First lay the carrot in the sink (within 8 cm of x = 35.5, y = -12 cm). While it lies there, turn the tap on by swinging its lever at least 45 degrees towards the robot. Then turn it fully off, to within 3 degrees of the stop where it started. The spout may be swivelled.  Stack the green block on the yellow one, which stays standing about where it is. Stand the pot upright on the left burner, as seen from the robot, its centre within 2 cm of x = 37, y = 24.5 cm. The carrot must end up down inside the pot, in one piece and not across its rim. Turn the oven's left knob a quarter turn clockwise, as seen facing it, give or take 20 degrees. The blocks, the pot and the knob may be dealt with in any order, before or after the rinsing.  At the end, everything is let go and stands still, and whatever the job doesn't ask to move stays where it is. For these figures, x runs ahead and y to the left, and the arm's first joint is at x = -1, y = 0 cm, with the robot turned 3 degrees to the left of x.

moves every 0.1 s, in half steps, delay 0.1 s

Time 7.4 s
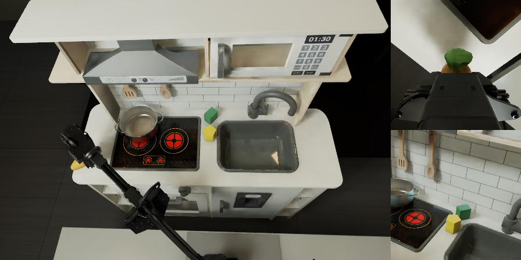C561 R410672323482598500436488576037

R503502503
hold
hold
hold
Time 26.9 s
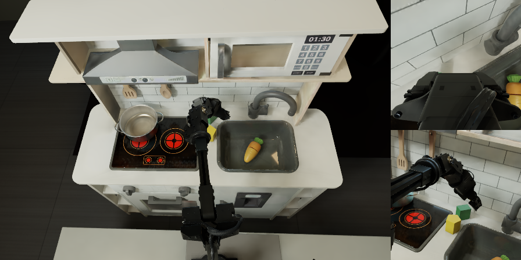C561 R507666359535577554417499556045

R474508500492510501500
R484506498491508499500
R491508499494508501500
R496514502496506500500
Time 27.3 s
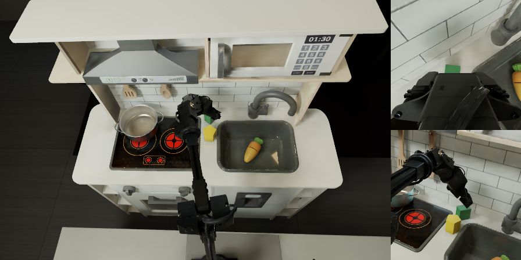C561 R502667360537579548420500560045

R501516502496506500500
R500518500496506500500
R502516499496506500500
R504510498496506500500
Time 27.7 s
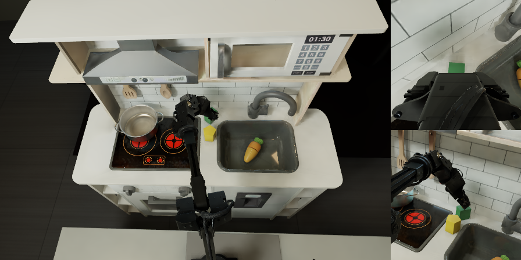C561 R500670361537580546421501562045

R506504498
R507502497
R507502497
R507504495
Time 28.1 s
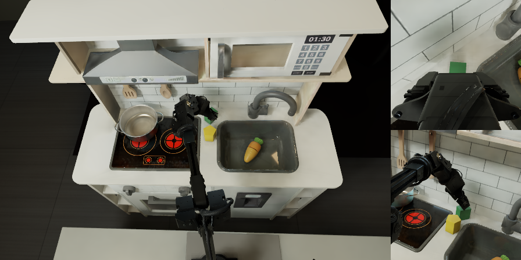C561 R500671361538581546422501563045

R507502495
R506502498
R504504498
hold
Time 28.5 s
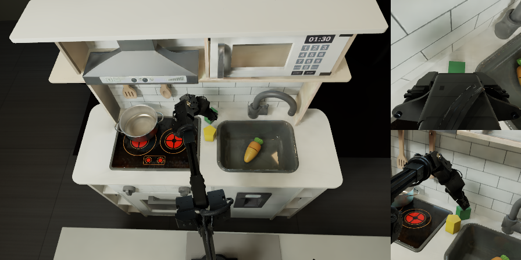C561 R500671361538581545423502563045

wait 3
R511522504
R519546509
R516550513
R518548512
R511532510
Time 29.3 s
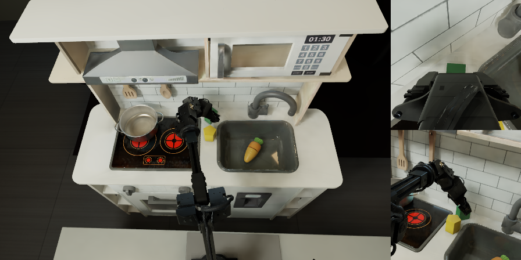C561 R502677363539581545423501564045

R507518506
R504508505500498500460
R503504503500498500460
R503502503501498502470
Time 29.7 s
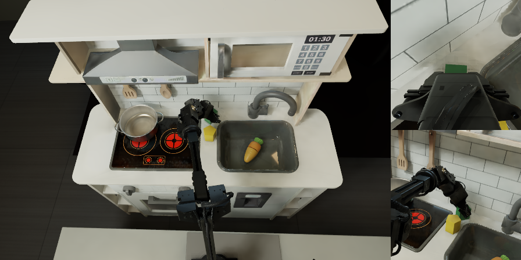C561 R503680364539581544423502564028

R503504503500500500475
R503504501500500500475
R503502501501500502475
R489472496503498503490
R479444492505496502490
R476434484
R477426477
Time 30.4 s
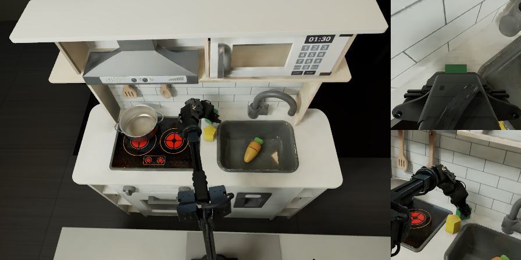C561 R503678362539581543423503564026

R479446487
R485474496
R490490498
R492490497
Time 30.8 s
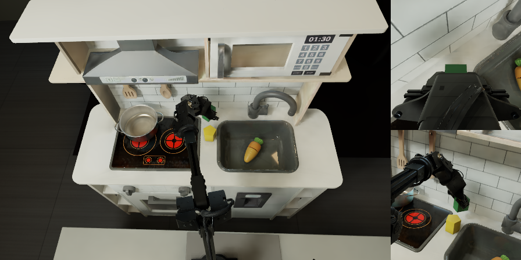C561 R501670360539581545423502564026

R492490497
R492492497
R493492499
R495494498
R497496499
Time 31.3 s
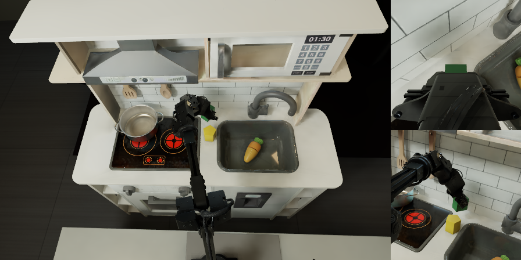C561 R500670360538581545423501563026

hold
hold
hold
R504496479
R510488458499502498490
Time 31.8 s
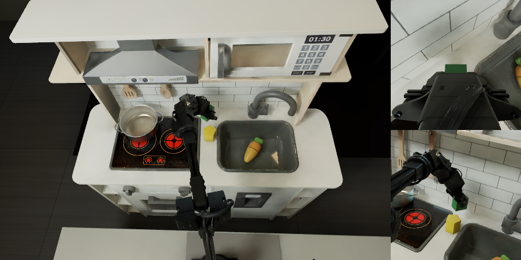C561 R500669360538581545423501563026

R511484450
R509490455
R506492463
R503490472
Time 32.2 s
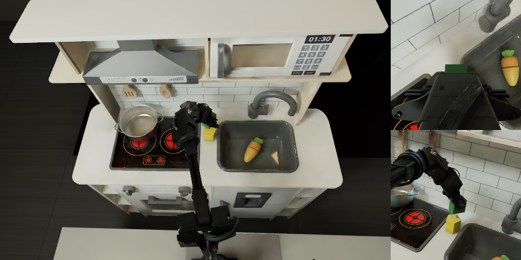C561 R501666351538581544423502564026

R505494481
R505506491
R502514499
R503518501
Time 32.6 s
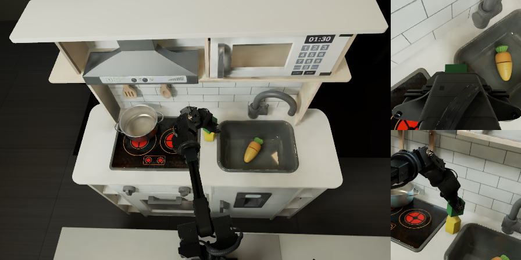C561 R502666347538581544423501564026

R503518501
R501518502
R501518502
R503512501
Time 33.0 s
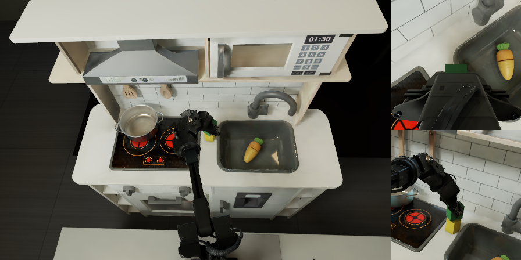C561 R502669346538581544423501564026

R501506502
R502504504
R502504504
R502504504
R502504504
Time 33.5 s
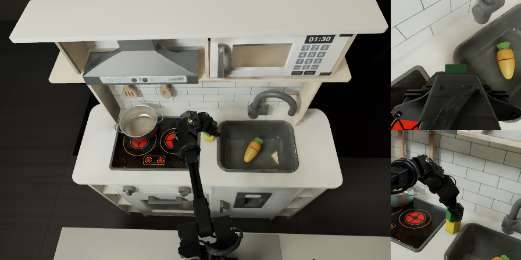C561 R502669346538581544423501564026

R501504502
hold
hold
hold
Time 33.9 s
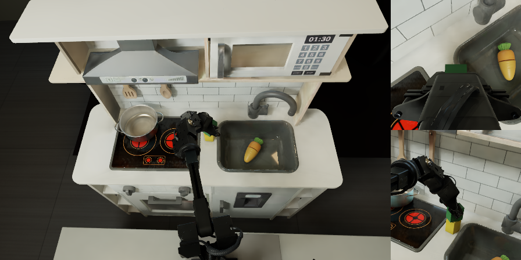C561 R502670347538581545423501564026

R500502500500500500518
R500500500500498500518
R500500500500500500515
hold
hold
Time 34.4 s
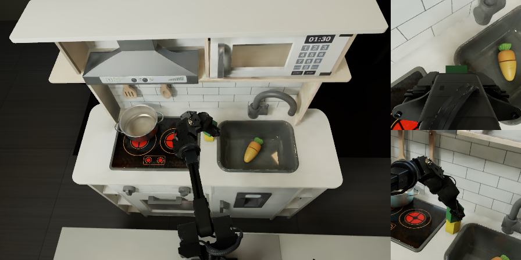C561 R502670347538580546423501563043

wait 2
R492470492
R485440485499500503500
R455430471495502509489
R427426466493506514489
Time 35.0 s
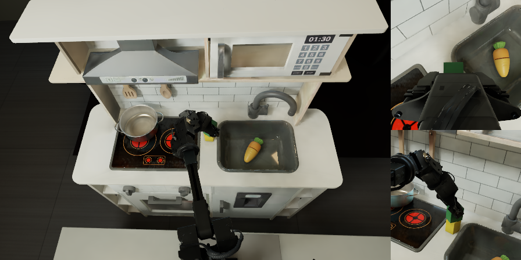C561 R500665344539582542424503565041

R416466473489504516493
R417500484487504516500
R424518485482506514500
R442518492485504511500
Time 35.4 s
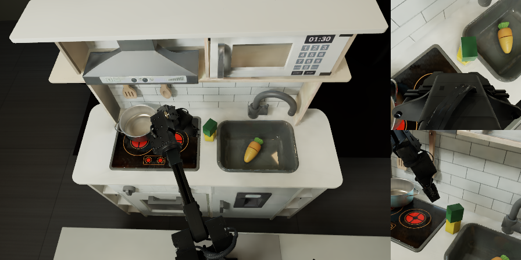C561 R486658339532588535426499568032

R442516497485504511500
R431514501482506514500
R422518505480506515500
R442518503487504510500
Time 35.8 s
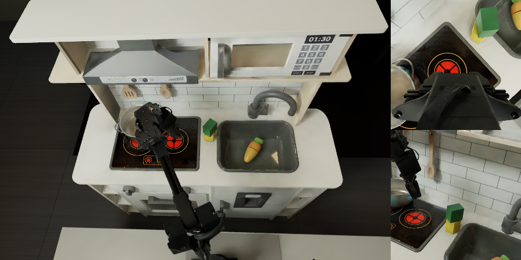C561 R473660339525594525429499571032

R449516507489504509500
R447512509485506511500
R448514511487504510500
R456518510488502507500
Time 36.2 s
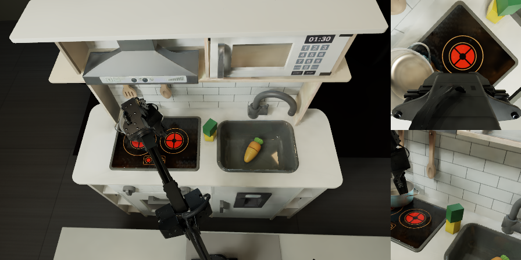C561 R463661341518597518432500573032

R464512507490502507500
R476510504492502506500
R484514503493500503500
R486514502494500502500
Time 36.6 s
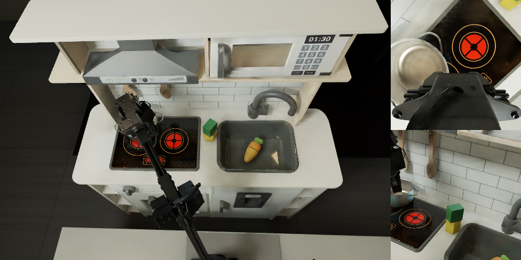C561 R458663343515598513433500574032

R485514500494502502500
R487514499494502502500
R487514499495500504500
R485512500495500504500
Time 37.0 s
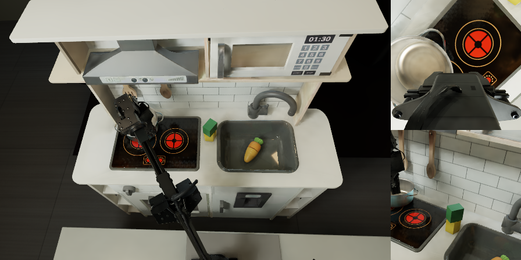C561 R456666344514598511434501575032

R489508500
R493506499
R497502497
R497502497
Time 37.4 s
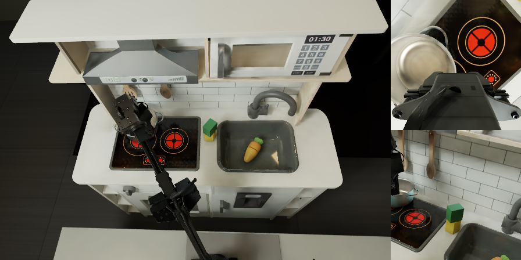C561 R455667344513599510434501575032

R497502497
R497502497
R497502497
hold
hold
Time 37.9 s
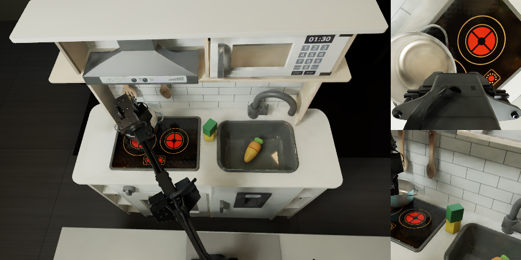C561 R454667344513599509434501575032

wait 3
R505518502
R512536503
R511540504
R511536504
R506518504
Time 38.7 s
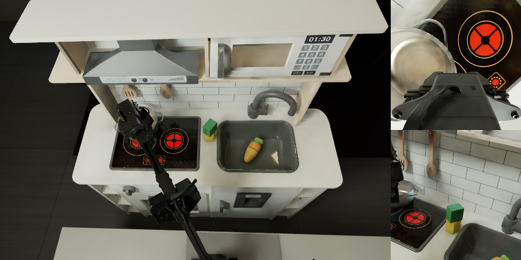C561 R454674344513599508433503574032

R506508504
R507500506505502502468
R506498504503502503468
R506496504503502503483
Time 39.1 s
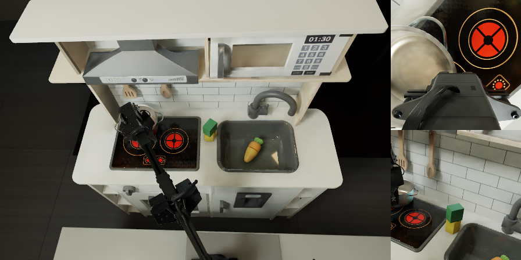C561 R454676344512599509434502575013

R508498503502500499493
R508498503502500499493
R508500503502500499493
R502490490
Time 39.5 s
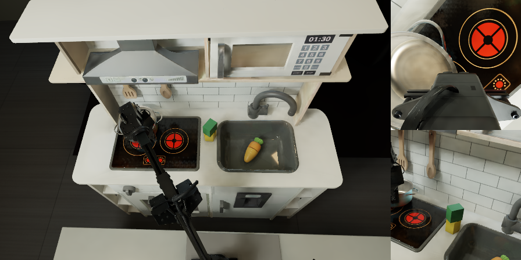C561 R454676344512599510434501575008

R498478479499500498493
R495468474
R496462471
R496468480
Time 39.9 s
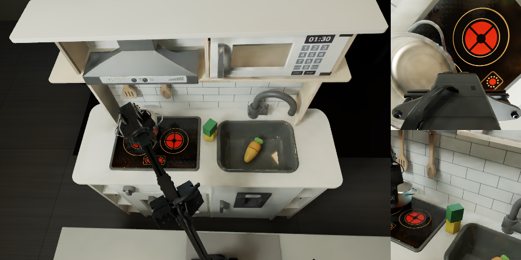C561 R455674341513599508434502575008

R494480492
R496490495
R498492496
R498492494
R496492495
R498494496
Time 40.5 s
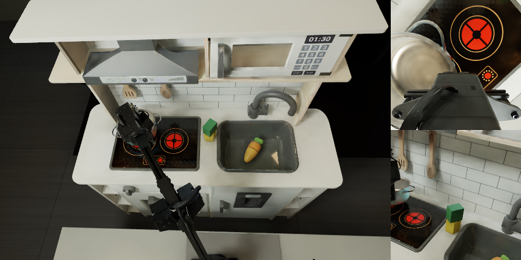C561 R454671340512599509434502575008

R499494498
R502496499
hold
hold
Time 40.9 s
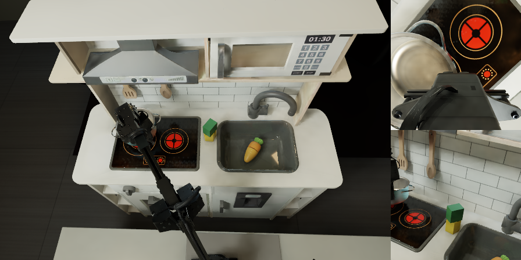C561 R454670339512599509434501575008

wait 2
R496502486504498505493
R493508475507498506493
R491502473508498509493
R491498480508498509493
R495506489505500507493
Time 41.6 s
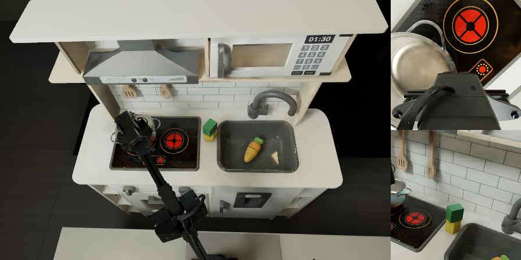C561 R454672335510599512434498575008

R496510495
R495516498
R492514497
R492514497
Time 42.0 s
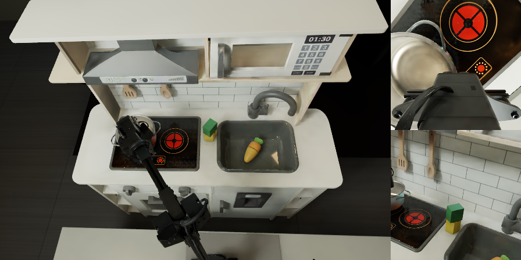C561 R454674333510599513434497575008

R495512498502500506493
R496508500
R496502500
R496502502
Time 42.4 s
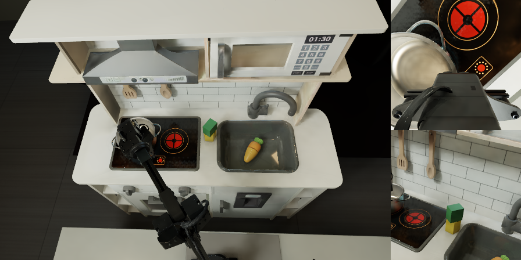C561 R454676333509599514434496575008

R494500502
R494502502
R494500502
hold
